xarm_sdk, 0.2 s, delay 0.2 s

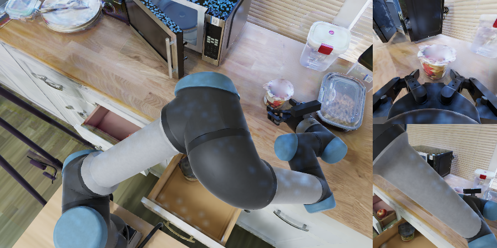R 704 -276 31, 59 66 -47, 74 -67 0, 85. Camera 81 -239 879, 39 23 -89, 51 -86 0
arm.set_servo_cartesian([703.5, -275.6, 31.3, 179.7, -62.0, 48.4])
arm.set_gripper_position(848)

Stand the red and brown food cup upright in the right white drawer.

arm.set_servo_cartesian([710.6, -265.8, 25.6, 180.1, -62.1, 48.0])
arm.set_gripper_position(850)
